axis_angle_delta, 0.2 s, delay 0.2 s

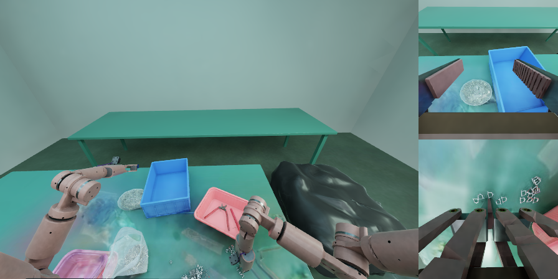R 278 -119 16, 0 -4 -100, 97 26 -1, 0. L 603 426 288, 82 0 -58, 0 -100 0, 81. Base. Camera 51 0 786, 85 2 -53, 1 -100 -2

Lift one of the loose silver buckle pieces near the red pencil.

right position: -0.2 0.8 0.0
left position: 0.0 0.0 0.0; rotation: -0.28 0.26 0.93 0.1
base: 0.0 0.0 0.0
